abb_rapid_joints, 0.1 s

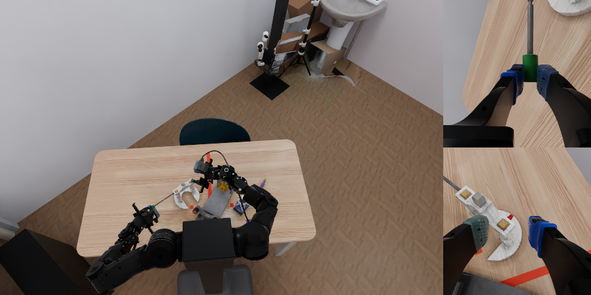R joints 54 26 -62 75 48 28 -24, 353 56 210, 27 77 -58, 94 -33 0, 41. L joints 42 -67 -1 99 1 5 -11, 232 270 149, 79 -24 -56, -61 -37 -70, 15. Camera -162 -38 1334, 50 -3 -86, -8 -100 -1
T_ROB_R: MoveAbsJ [54.0,25.9,-62.4,75.1,48.3,28.4,-24.0], vmax, fine, tool0;
T_ROB_R: g_MoveTo 41.1;
T_ROB_L: MoveAbsJ [42.1,-67.0,-0.7,99.2,0.8,4.8,-11.0], vmax, fine, tool0;
T_ROB_L: g_MoveTo 14.9;

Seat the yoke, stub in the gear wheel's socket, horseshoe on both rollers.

T_ROB_L: MoveAbsJ [40.0,-66.5,0.8,99.6,0.8,4.1,-10.1], vmax, fine, tool0;
T_ROB_L: g_MoveTo 0.0;
